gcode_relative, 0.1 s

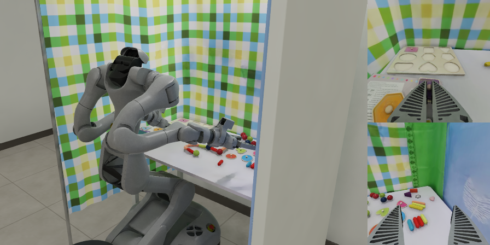R 326 -421 176, 88 -32 -35, -35 -94 -2, 119. L 471 205 58, 83 6 -55, 8 -100 1, 11. Camera -1012 -1138 825, 72 60 -34, 64 -77 0

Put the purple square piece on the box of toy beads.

T2 G91 G1 X0.0 Y0.0 Z0.0 A0.0 B0.0 C0.0 S34.0
